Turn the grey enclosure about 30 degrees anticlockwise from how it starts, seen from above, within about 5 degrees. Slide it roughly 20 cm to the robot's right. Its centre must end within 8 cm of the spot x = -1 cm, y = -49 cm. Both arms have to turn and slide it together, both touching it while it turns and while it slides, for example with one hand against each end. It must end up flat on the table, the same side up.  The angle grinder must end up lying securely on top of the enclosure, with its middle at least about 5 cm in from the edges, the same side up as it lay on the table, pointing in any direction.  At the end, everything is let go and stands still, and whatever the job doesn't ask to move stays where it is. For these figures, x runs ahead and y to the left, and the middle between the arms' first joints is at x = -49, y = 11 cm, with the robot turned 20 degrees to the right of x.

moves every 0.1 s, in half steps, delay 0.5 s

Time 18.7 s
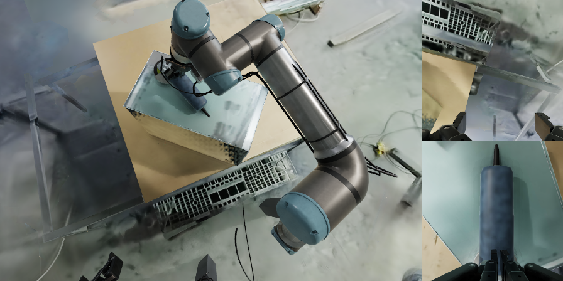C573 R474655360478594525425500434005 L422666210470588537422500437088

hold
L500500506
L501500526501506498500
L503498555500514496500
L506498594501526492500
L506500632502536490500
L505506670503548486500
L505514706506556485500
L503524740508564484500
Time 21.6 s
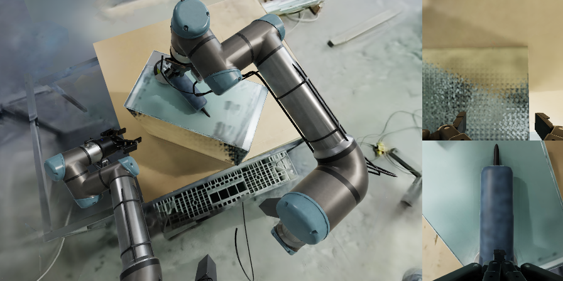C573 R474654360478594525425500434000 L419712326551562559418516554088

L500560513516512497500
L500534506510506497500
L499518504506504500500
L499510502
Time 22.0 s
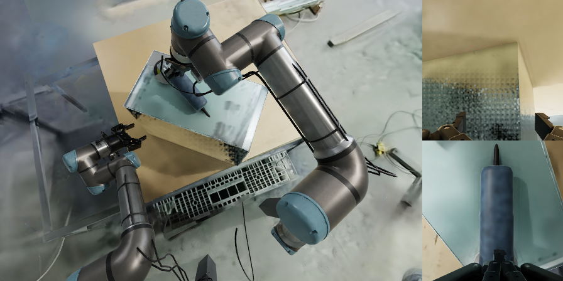C573 R474654360478594525425500434000 L419733337564549560429506571088

L499506502
hold
hold
hold
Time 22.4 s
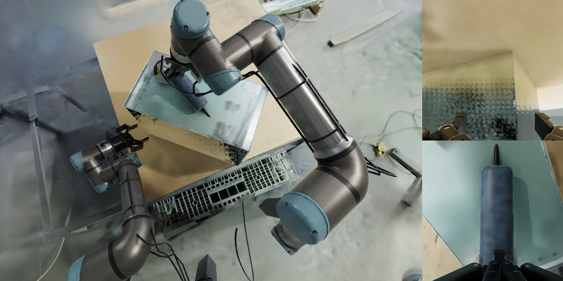C573 R474654360478594525425500434000 L419742339568543559434501575088

hold
hold
hold
R502500494
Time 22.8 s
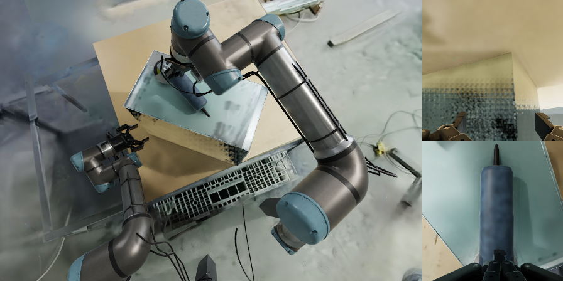C573 R474654360478594525425500434000 L419742339568542559434500575088

R504504482500506500500
R509512465498514499500
R515520442497522497500
R522528417495532496500
R533538395496540494500
R542548375496548494500
R555556358496554492500
R566564345498560493500
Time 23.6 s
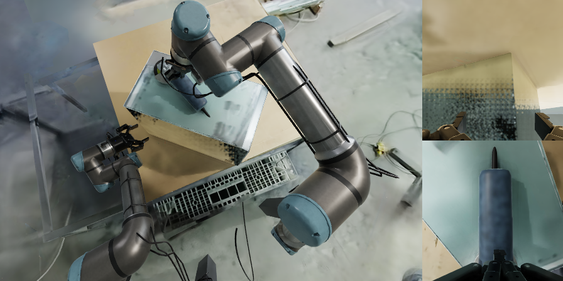C573 R475655358479594525423500436000 L419743339568542560434500575088

R578572335500564494500
R590578331505568493500
R603584331508568495500
R612588335512570496500
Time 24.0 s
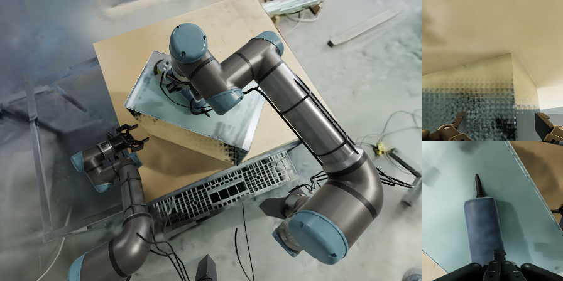C573 R479660346485595526414500449000 L418743339568542560434500575088

R618590341516568497500
R623590352520566499500
R623590364521562501500
R622586379523556502500
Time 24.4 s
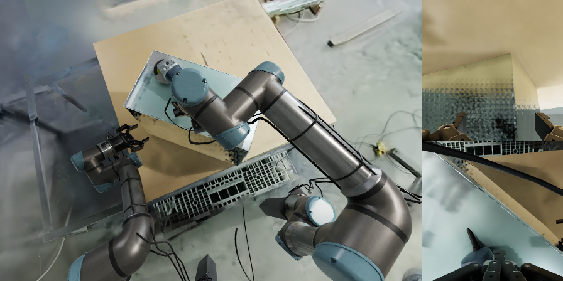C573 R487668327495596528404503473000 L418743339568543560434500575088

R614582393522552504500
R606574409520544503500
R592564425519538505500
R575552440516530504500
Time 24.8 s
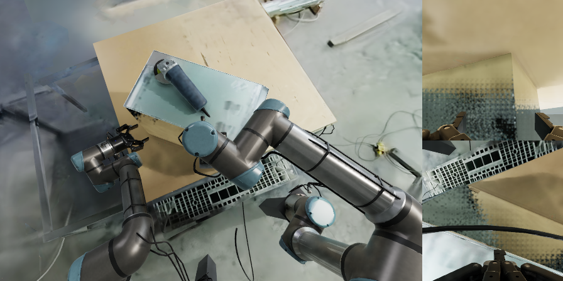C573 R501678307506594534400506502000 L418743339568543560434500575088

R554538458512522502500
R535524475508514501500
R520514486506508502500
R509508493
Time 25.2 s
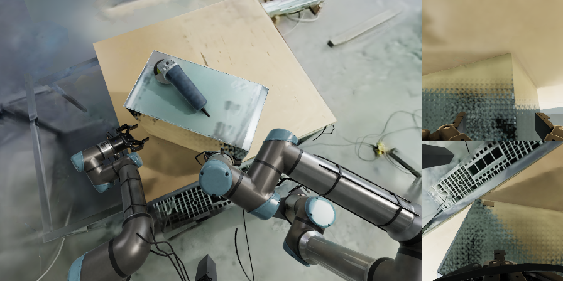C573 R515688294513591540403503524000 L418743339568543560434500575088

R504504495
hold
hold
hold
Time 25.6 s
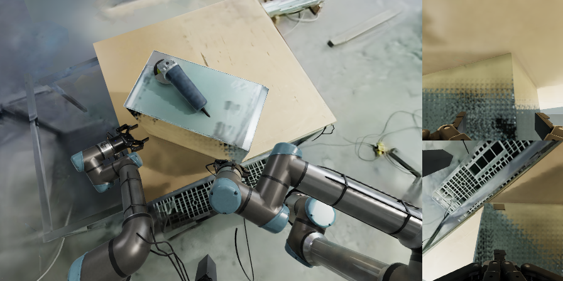C573 R523693288517589543406501534000 L418743339568543560434500575088

hold
hold
hold
R500512504
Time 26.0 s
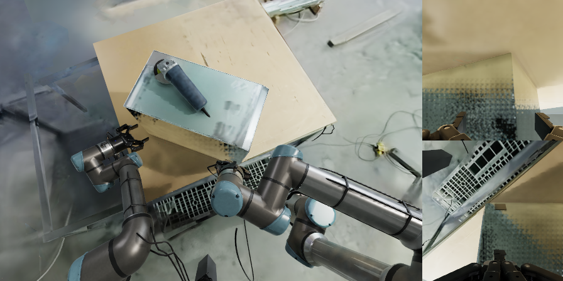C573 R524694287517588544407500536000 L418743339568543560434500575088

R502524505 L501502503
R504534508 L503502503
R503542510 L505504504
R505546510 L506504507
R505550510 L508506507
R505550510 L508508507
R503544510 L506508507
R503544510 L506510507
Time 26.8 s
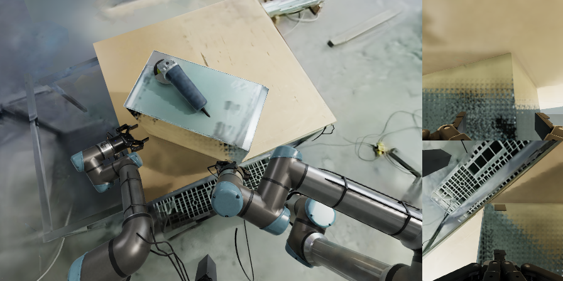C573 R524696288516588544406499535000 L418742339568542560434499575088

R503546510 L506510507
R504548508 L506510507
R504550508 L506510507
R504550508 L506508507
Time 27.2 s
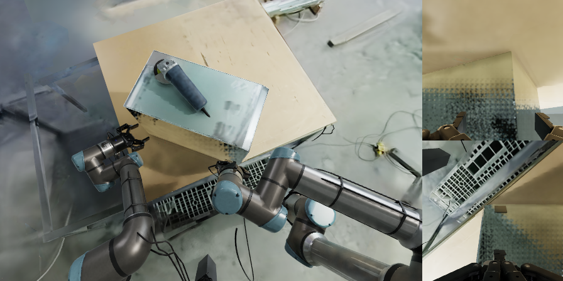C573 R524702289516588544406499535000 L419742340568542560434499575088

R503550510 L506508507
R505550510 L506508507
R503544510 L506508507
R503544510 L506510507
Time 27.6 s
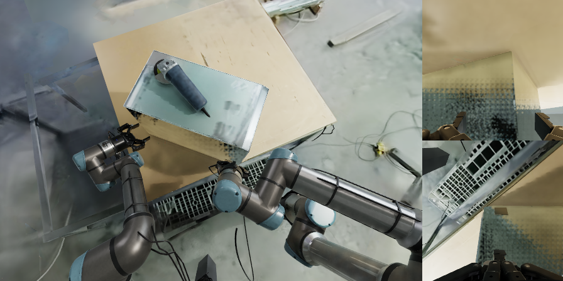C573 R524707290516588544406499535000 L420743340568542560434499575088

R504546508 L506510507
R503548510 L506510507
R505550510 L506510507
R505550510 L505510508
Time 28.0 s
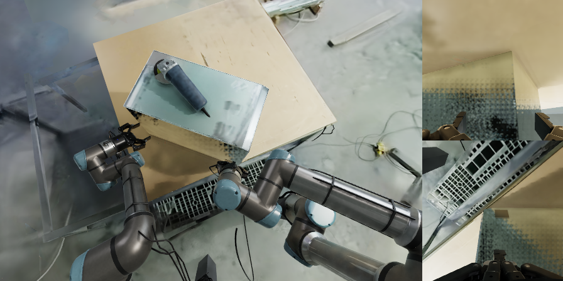C573 R525713291516588544406499535000 L420743341568542560434499575088

R505550510 L505508508
R505550510 L507508509
R504544508 L506508507
R504546508 L506508507
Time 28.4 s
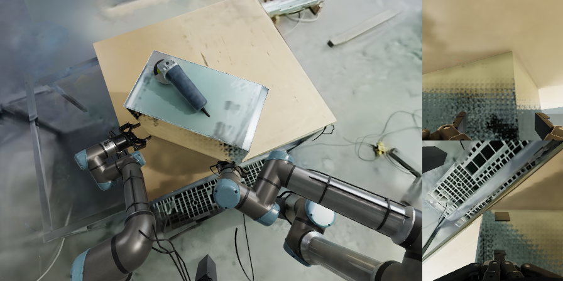C573 R525718292516588544406499535000 L421744341568542560434499575088

R504546508 L506510507
R504548508 L506510507
R503550510 L506510507
R505550510 L506510507
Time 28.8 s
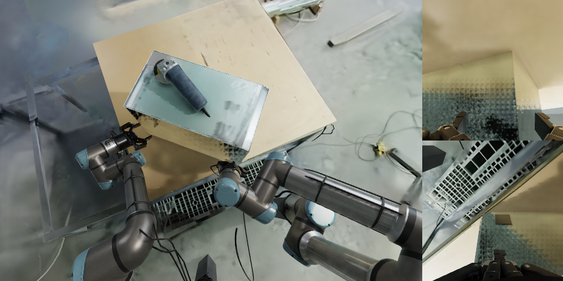C573 R526724293516588544406499535000 L422744342568542560434499575088

R505550510 L506510507
R505550510 L508510507
R504544508 L506508507
R506532513 L515506510
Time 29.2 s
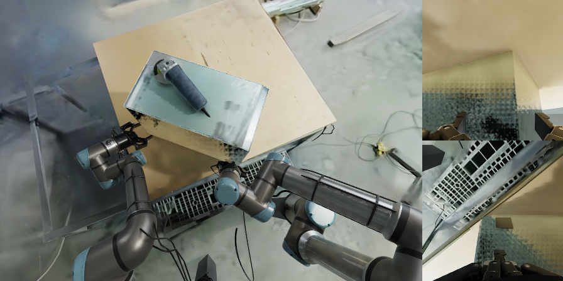C573 R526729294516588544406499535000 L422745343568542560434499575088

R507520515 L525504513
R508508518 L530502516
R508500518 L532498516
R506496517 L529498513
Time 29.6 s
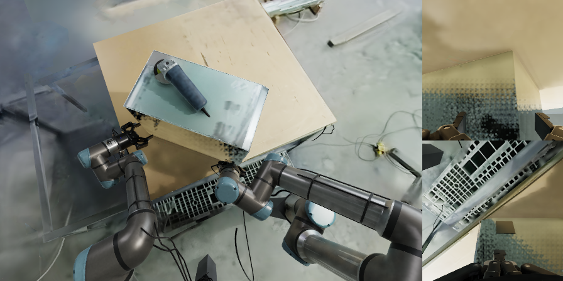C573 R526735295516588544406499535000 L423746343568542560434499575088

R505494515 L526498512
R506494513 L521496508
R508492514 L515496506498498499500
R510490514500498500500 L514494503
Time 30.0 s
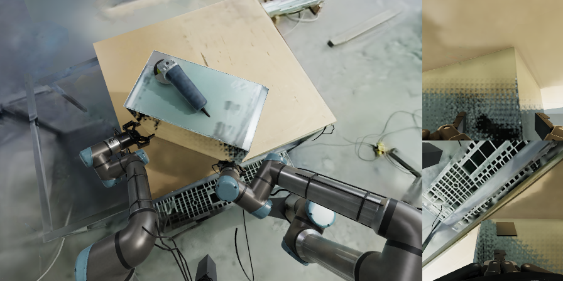C573 R527737297516588544406499535000 L425745345568542560434499575088

R510490512 L514492503
R515488516501496498500 L518490502501498498500
R517486517 L518488502
R521486518500496500500 L520486503501496498500
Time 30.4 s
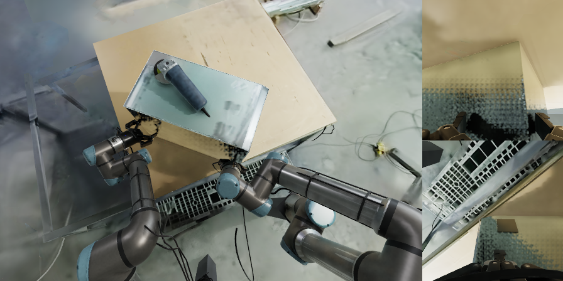C573 R528737298517588544406500535000 L428745346568543560434500575088

R524484522 L520484503
R528482523500494500500 L523482502500494500500
R531478526500494500500 L523482502500494500500
R531478526500494500500 L523482502502494501500
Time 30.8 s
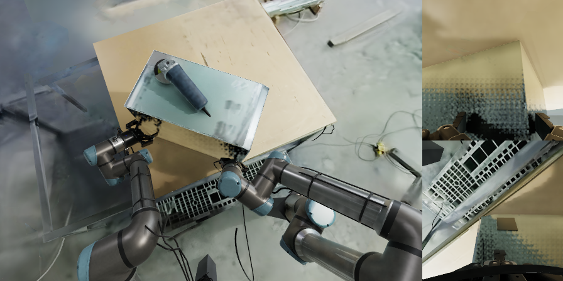C573 R529736299516588544406500534000 L429745346567543560433500574088

R533478527500494500500 L525480503502494501500
R532476529500494500500 L525480503502494501500
R530478528502494501500 L523480502500494500500
R532478529502494501500 L525480501500494500500
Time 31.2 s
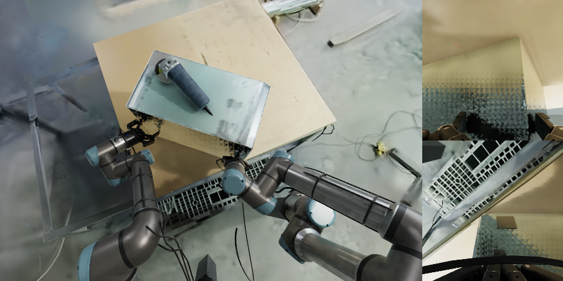C573 R532734301515588544405500533000 L431744346566542561432501573088

R532478529502492501500 L525480501500494500500
R533478527502494501500 L525482501500494500500
R532478529500494500500 L525482503500494500500
R532476529500494500500 L525482503500492500500
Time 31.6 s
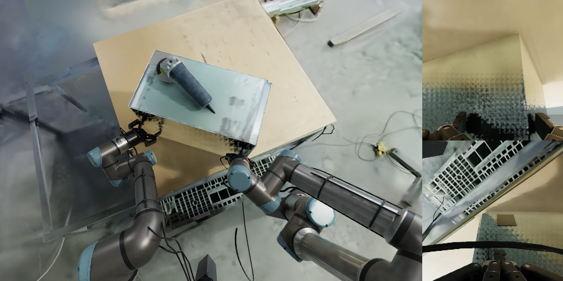C573 R535732304514589544405500530000 L433742347565542563430500571088

R530478528500494500500 L525482503500494500500
R532478529501494498500 L525480503502494501500
R532478529501492498500 L525480501502494501500
R533478527501494498500 L525480503502494501500
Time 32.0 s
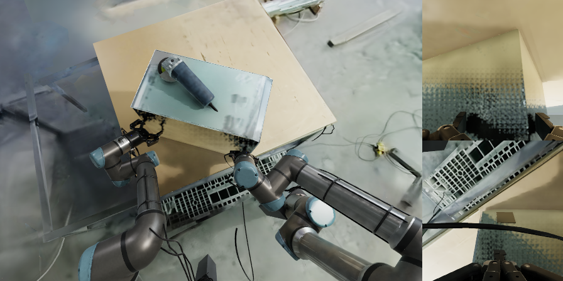C573 R539730307512588545404500527000 L435740346563543565428500569088

R533478527500494500500 L525480501500494500500
R532476529502494501500 L527480502500494500500
R531478526500494500500 L525482503500494500500
R532478529500494500500 L526482503500494500500
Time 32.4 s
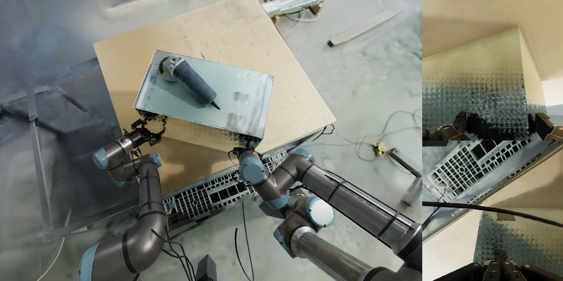C573 R543727310511589545403500524000 L438738347561543567426500567088

R532478529500492500500 L526480503501494498500
R530478528500494500500 L525482503501494498500
R532478529502494501500 L527480502503494499500
R532478529502494501500 L527480502502494501500
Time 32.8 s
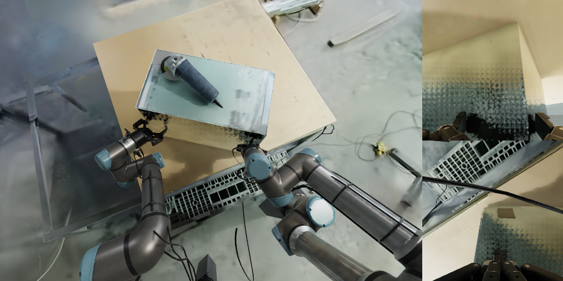C573 R546725313510589545402500522000 L440737347559543569424500565088

R530478528502494501500 L527480502502494501500
R529478530500494500500 L527480502500494500500
R531476531500492500500 L527480502500494500500
R530478528500494500500 L527480502500494500500
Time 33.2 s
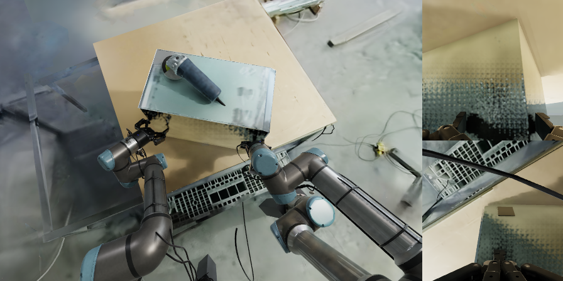C573 R550722317509589546402500519000 L442735347557543570422501563088

R531476531500492500500 L527480502500494500500
R531476531502494501500 L529480502502494501500
R529476530502494501500 L526480503502494501500
R529476530502494501500 L528480504502494501500
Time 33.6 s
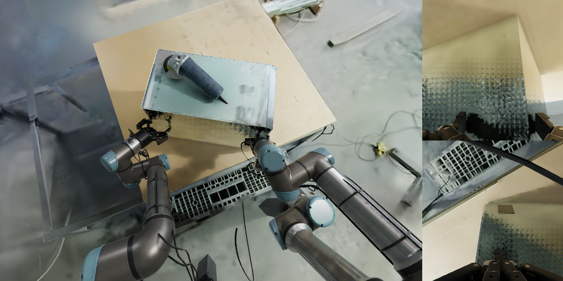C573 R553720320507588546401500516000 L445733347555543572420500560088

R529474532502494501500 L528480504500494500500
R528476529500494500500 L526482503500494500500
R529474532500494500500 L529480502500494500500
R531474533500492500500 L529480502500494500500
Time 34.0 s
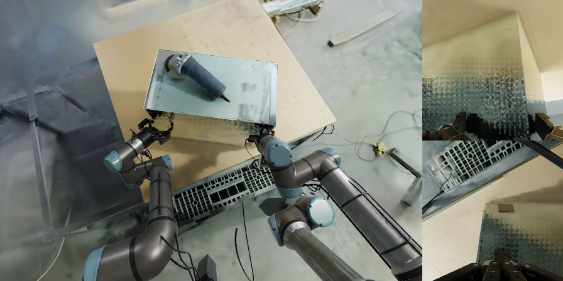C573 R557718323506589546401500513000 L448731347553543573419500558088

R529476530500494500500 L527480502503494499500
R529476530502492501500 L529480502503494499500
R531474531502494501500 L529480502503494499500
R529476530503494499500 L529482502
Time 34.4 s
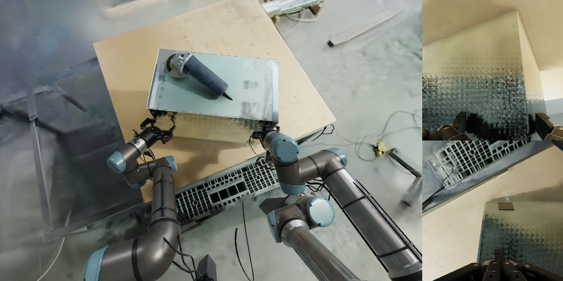C573 R560715326505589546401500510000 L450730347550543575417500556088

R529474532503494499500 L529480502500494500500
R529474532500494500500 L531480503500494500500
R527476531500494500500 L528480504500494500500
R529476532500492500500 L528480504500494500500
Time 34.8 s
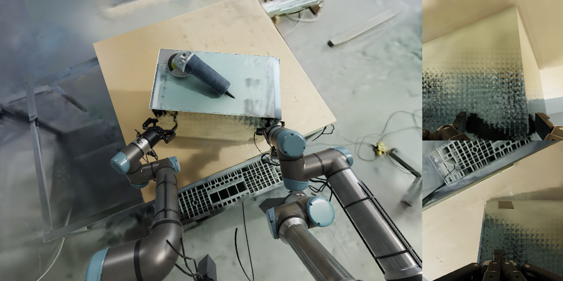C573 R564713329503589546400500507000 L453728347548543577415500553088

R529476532500492500500 L530480505502494501500
R529476532502492501500 L528480504
R529476532502494501500 L529480502502494501500
R529474532502494501500 L531480503500494500500
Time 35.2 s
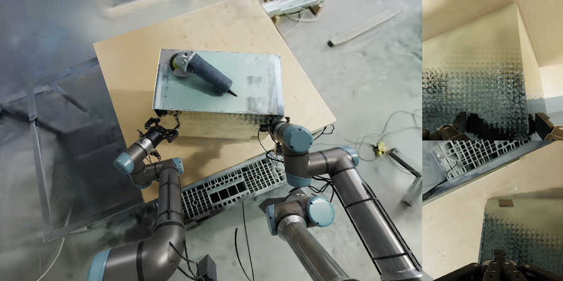C573 R567710333502588547400500505000 L456726348546543578414500551088

R527476531500494500500 L529480502500494500500
R529476532500494500500 L531480503500494500500
R529476532500494500500 L531480503500494500500
R527478531500494500500 L531480503
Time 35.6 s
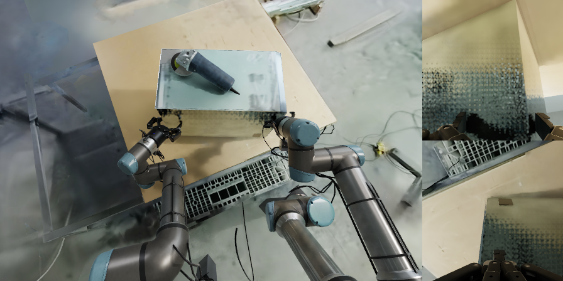C573 R570708336501589546400500502000 L458724348544543579412500548088

R529478532500494500500 L531480503503494499500
R529476532500492500500 L531480503503494499500
R527478531500492500500 L530480505503494499500
R529478532500492500500 L530480505502494501500
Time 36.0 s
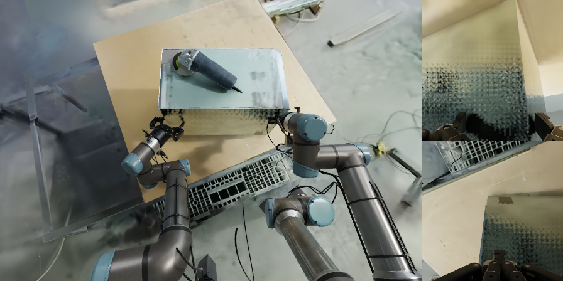C573 R574705340499588547400500499000 L461723348541543580411500546088

R528476534502494501500 L532478505502494501500
R527478531502494501500 L530480505
R528478534502494501500 L530478505500494500500
R528476534500494500500 L533478504500494500500
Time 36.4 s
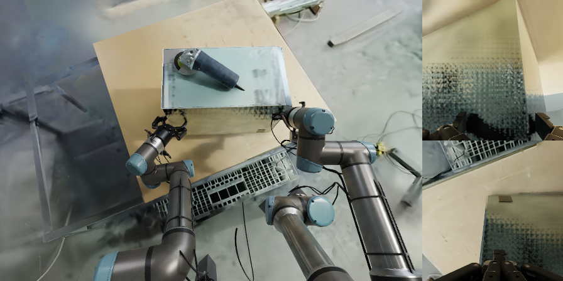C573 R577703343498589546400500496000 L464721348539543581410500543088

R527478531500494500500 L531480503500494500500
R526478533500494500500 L531480503500494500500
R528478534500492500500 L533480504503494499500
R527478531500492500500 L530480505
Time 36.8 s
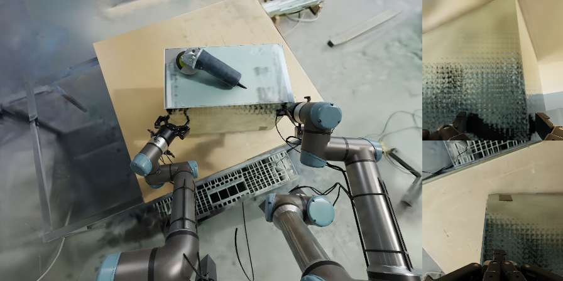C573 R580701347497588547400500493000 L467719349537543583409500541088

R526478533500492500500 L532480505503494499500
R528476534500492500500 L532480505502494501500
R526478533500494500500 L530480505
R526478533500494500500 L532480505500494500500
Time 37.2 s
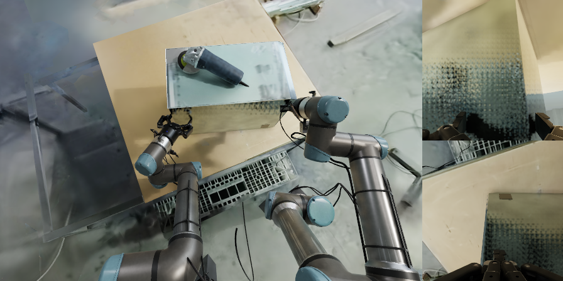C573 R583698350496588546400500491000 L470717349534543583408500538088

R526478533502494501500 L532478505
R524478532502494501500 L530480505500494500500
R520480514 L522482493
R516482497 L511482483
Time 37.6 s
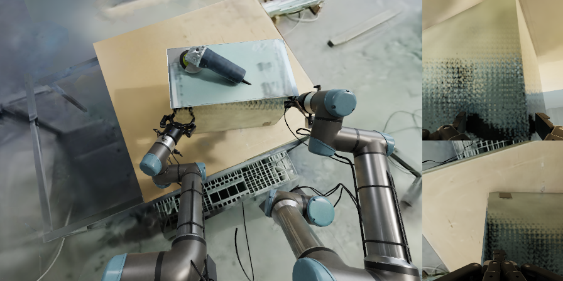C573 R586696354494589546401500487000 L473716350532543585407500535088

R512486490 L504486482
R510484478500498500540 L498484476
R509482471500500500540 L493482472
R508480467500500500540 L488480468
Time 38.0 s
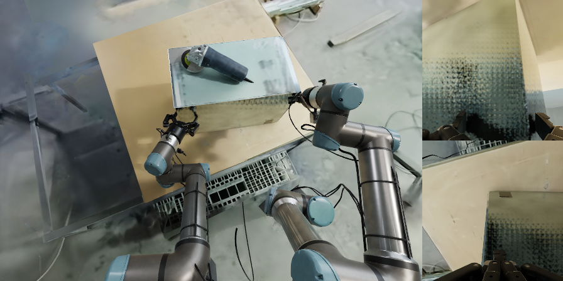C573 R589693358493588546401500485000 L476714350530543585406500533088

R508478462500500500540 L485478465
R507474464500500500540 L485472467
R505468468498500499540 L487466472
R504464472498500499540 L488462474
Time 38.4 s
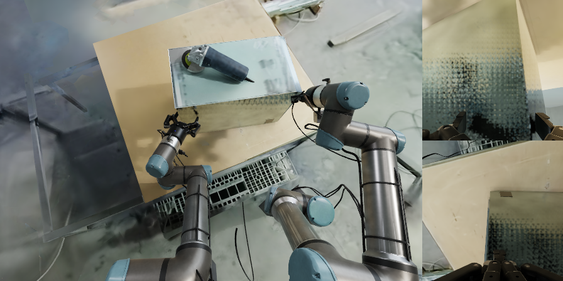C573 R591691357492588547401500484000 L477712348529543586405500532088

R505458476500500500540 L489460477
R502466482500500500539 L492470482
R502476488500500500525 L494480487
R502486494500500500512 L496488492
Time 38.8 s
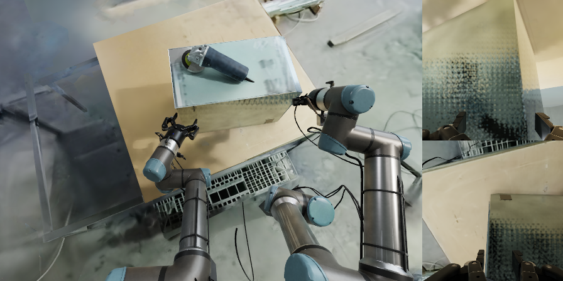C573 R592689353493588547401500484040 L475709344529543586405500532088

R501492496500500500507 L499494497
R501496498
hold
hold
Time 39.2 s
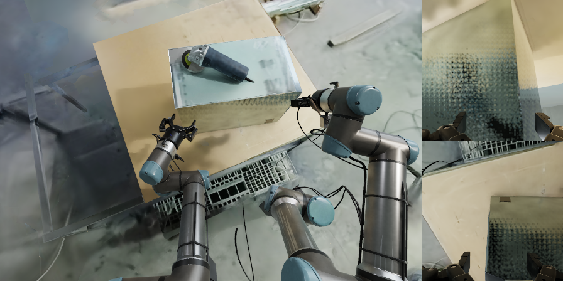C573 R592685350493588546401500484078 L474704342529542586405500532088

hold
hold
hold
hold
